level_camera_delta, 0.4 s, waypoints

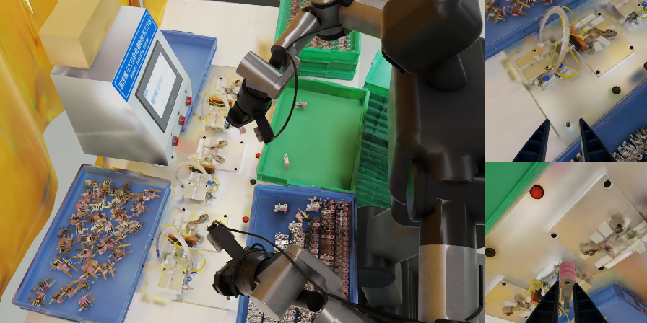R -10 1081 934, -20 95 26, -83 -3 -56, 12. L -41 1020 452, -44 79 44, 71 0 71, 28. Camera 1192, 0 80 59, 100 0 0

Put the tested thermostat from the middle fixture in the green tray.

R642543543491524493488 L500500500500500500501
